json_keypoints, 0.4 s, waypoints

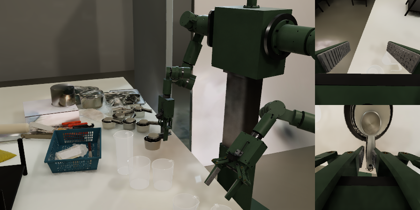R 371 -215 120, 6 0 -100, -5 -100 0, 18. L 584 422 239, 74 2 -68, 1 -100 -1, 85. Base. Camera 1215 1090 862, -49 -80 -34, -85 52 0
{"right": {"points": [364.2, -214.9, 239.6, 372.0, -196.5, 119.8, 370.0, -234.2, 119.8]}, "left": {"points": [496.1, 419.7, 320.2, 585.0, 368.9, 238.4, 583.8, 474.1, 239.5]}, "base": [0.0, 0.0, 0.000]}

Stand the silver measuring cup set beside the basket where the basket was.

{"right": {"points": [364.0, -212.5, 235.0, 371.1, -202.7, 115.2, 370.0, -222.7, 115.2]}, "left": {"points": [496.2, 419.7, 320.1, 585.0, 368.9, 238.2, 583.9, 474.1, 239.4]}, "base": [-0.1, 0.0, 0.000]}
